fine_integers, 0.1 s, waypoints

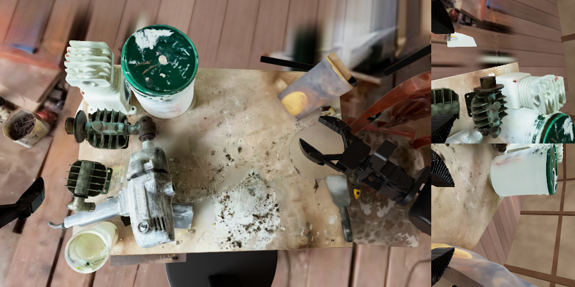R 451 -153 142, 65 65 -40, 72 -70 3, 82. L 330 535 255, 65 -14 -75, -21 -98 0, 105. Camera 288 199 859, 17 -12 -98, -1 -99 12
45148,-15315,14202,-21386,-9334,-14297,8182,32956,53483,25472,28479,-3020,10882,10520

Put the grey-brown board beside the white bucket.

47019,-20365,14967,-21783,-8024,-14167,8196,33033,53489,25455,28478,-3010,10896,10520
